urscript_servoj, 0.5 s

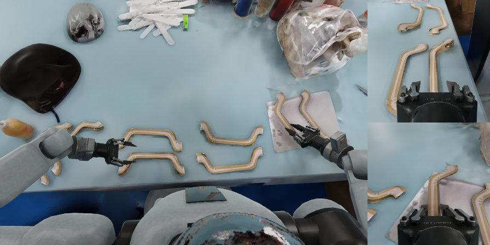R joints -115 46 56 103 23 -15 -39, 315 -412 37, 61 36 -71, 51 -86 0, 27. L joints 58 -4 25 -108 -27 -11 43, 239 222 59, -4 -69 -72, -100 6 0, 59. Camera 107 37 1015, 25 -2 -97, -6 -100 0
servoj([-2.0030, 0.7949, 0.9795, 1.7975, 0.4013, -0.2561, -0.6886]) # right
rq_move(187) # right
servoj([1.0119, -0.0738, 0.4448, -1.8780, -0.4698, -0.1873, 0.7578]) # left
rq_move(107) # left

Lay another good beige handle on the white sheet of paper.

servoj([-1.9637, 0.7985, 0.9231, 1.7439, 0.3856, -0.2285, -0.6764]) # right
rq_move(149) # right
servoj([1.0105, -0.2552, 0.4769, -1.8763, -0.3558, -0.0673, 0.7044]) # left
rq_move(144) # left
